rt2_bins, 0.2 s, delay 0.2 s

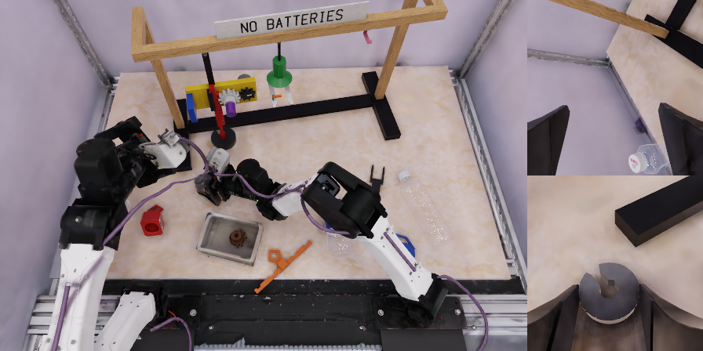R 347 217 23, 39 90 -20, 92 -40 -1, 53. L 293 306 309, 93 -14 -35, -37 -45 -81, 83. Camera -157 16 960, 49 4 -87, 1 -100 -4

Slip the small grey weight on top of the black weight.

0 125 122 136 130 126 100 220 128 128 128 128 128 128 12
